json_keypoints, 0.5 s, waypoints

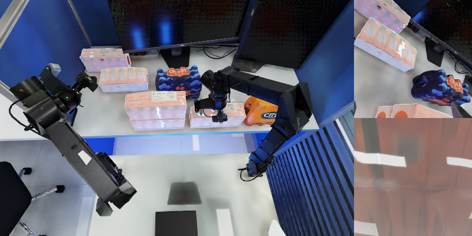R 240 -161 79, -3 -8 -100, 100 2 -3, 69. L 215 323 320, 85 -15 -51, 24 -75 61, 88. Camera -181 38 828, 47 -2 -88, -3 -100 1
{"right": {"points": [243.1, -150.9, 198.2, 195.2, -161.5, 80.0, 284.2, -160.2, 77.3]}, "left": {"points": [113.3, 340.4, 381.1, 227.8, 282.1, 353.2, 202.5, 363.2, 287.2]}}

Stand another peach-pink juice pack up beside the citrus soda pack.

{"right": {"points": [242.0, -151.3, 195.3, 183.0, -161.0, 78.2, 290.5, -159.2, 73.3]}, "left": {"points": [113.3, 340.3, 381.2, 227.7, 282.1, 353.0, 202.5, 363.2, 287.4]}}
